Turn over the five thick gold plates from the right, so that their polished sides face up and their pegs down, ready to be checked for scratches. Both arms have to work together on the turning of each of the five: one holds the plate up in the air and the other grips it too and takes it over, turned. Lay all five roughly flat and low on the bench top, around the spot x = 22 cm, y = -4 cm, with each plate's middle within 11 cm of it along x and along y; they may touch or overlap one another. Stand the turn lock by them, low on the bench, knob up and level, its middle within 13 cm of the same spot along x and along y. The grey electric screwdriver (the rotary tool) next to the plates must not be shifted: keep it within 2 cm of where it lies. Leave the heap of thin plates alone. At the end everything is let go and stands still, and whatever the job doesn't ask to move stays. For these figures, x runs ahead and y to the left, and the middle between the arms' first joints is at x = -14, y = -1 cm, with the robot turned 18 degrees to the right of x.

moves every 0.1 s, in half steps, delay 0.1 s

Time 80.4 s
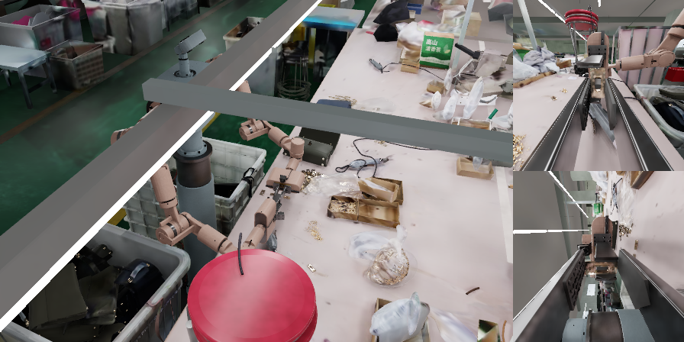C535 R526784612539500592499600500038e434781570 L522786611470500405405499530017e508775746

L502500499500500500494
L500500500500500500504
hold
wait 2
R500500500500500500514
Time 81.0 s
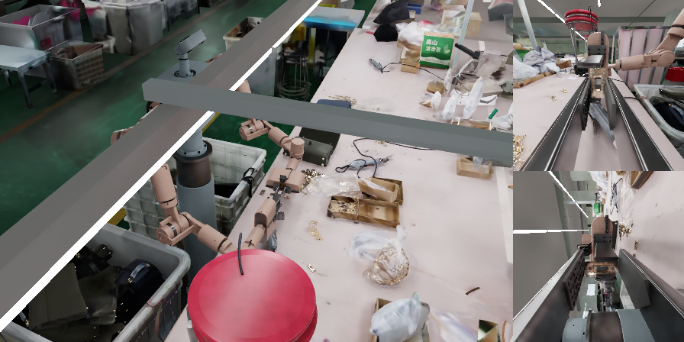C535 R526785612539500592499600500038e434781570 L522786611470500405405499530017e508775746

R500500500500500500512
hold
hold
hold
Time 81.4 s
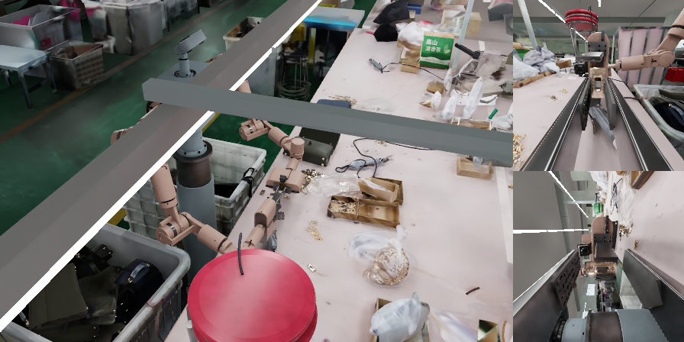C535 R526785612539500592500600500050e434781570 L522786611470500405405499530017e508775747

hold
R498502488 L501500510
R498502477 L506502521
R501506474497500499500 L505506526504500499500
R508508474493500498500 L503510527506500498500
R510510475490498497500 L502512525509500497500
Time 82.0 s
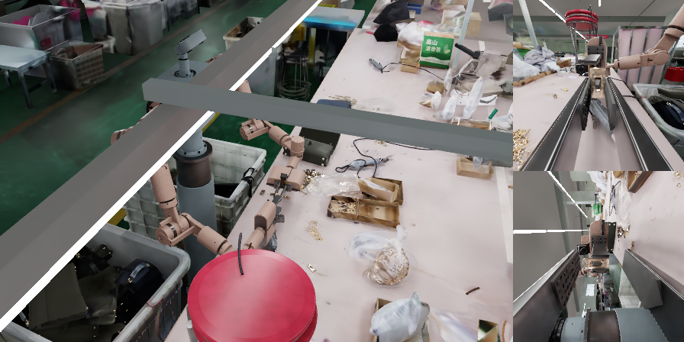C535 R526786609539501592500600499050e434780568 L523786614470501405405499530017e508775749

R511510477489496498500 L502514525513500495500e526494544
R513510476484494497500 L501514527514500493500e533490545
R513510476482494496500 L502518529517500494500
R513510476482496496500 L503514527518500491500
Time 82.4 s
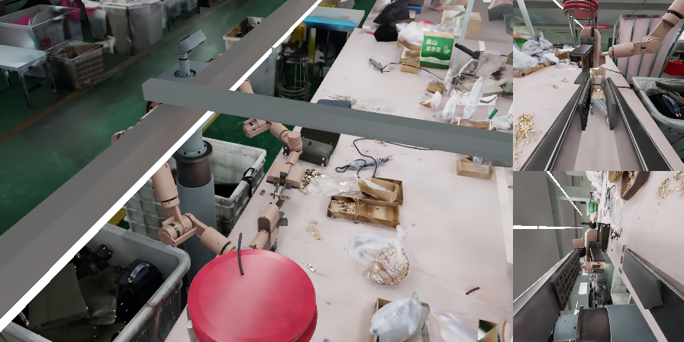C535 R529788603537509593503599489050e439775562 L523789620470511405405497530017e513775758

R511510477482496496500 L503514527518500491500
R513512476480494497500 L503516527518502491500
R513512476480494497500 L503516527518502491500
R513510476482494496500 L503512527518500491500
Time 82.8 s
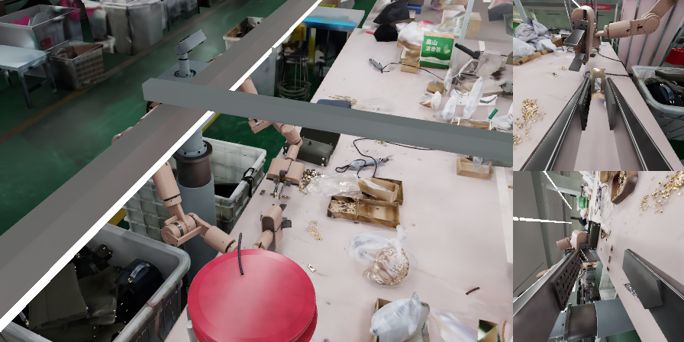C535 R531791599533521592507597475050e443770557 L523792625470526408405497530017e519771765

R513510476482494496500 L501512527518500491500
R513510476482496496500 L503514527518502491500e505496509
R513510476482496496500 L502514525518502491500e496504501
R513510476482494496500 L502510523516500492500
